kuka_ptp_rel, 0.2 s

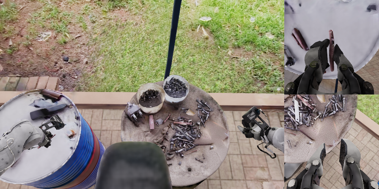R joints 97 -40 -127 -94 2 -49 -5, 396 -479 191, 53 45 -72, 64 -77 -2, 27. L joints 83 16 -74 -114 12 -21 -57, 340 453 91, 17 8 -98, -72 -67 -18, 7. Camera 64 -34 1136, 46 2 -89, 2 -100 -1

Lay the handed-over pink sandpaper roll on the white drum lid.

R: PTP_REL {A1 0.13, A2 1.38, A3 0.32, A4 2.07, A5 -2.17, A6 -1.22, A7 -0.40}
R: GRIP(27.6)
L: PTP_REL {A1 -2.81, A2 2.27, A3 11.04, A4 0.76, A5 12.36, A6 -0.01, A7 10.68}
L: GRIP(0.0)
